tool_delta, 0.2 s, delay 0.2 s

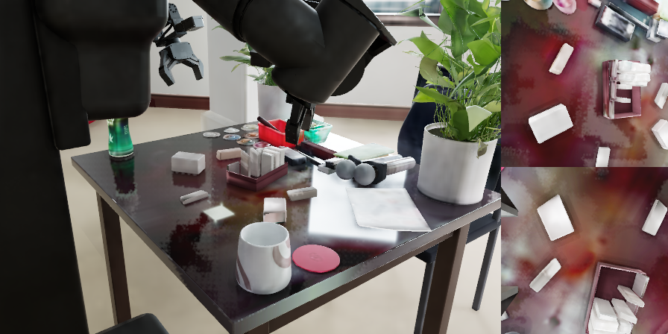R 104 289 913, -10 98 18, 43 -12 89, 67. L -180 261 1272, 33 91 -26, -62 0 -79, 107. Camera 475, 0 37 93, 100 0 0

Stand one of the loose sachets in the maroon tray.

R513521547510486445483 L500500500500500500500
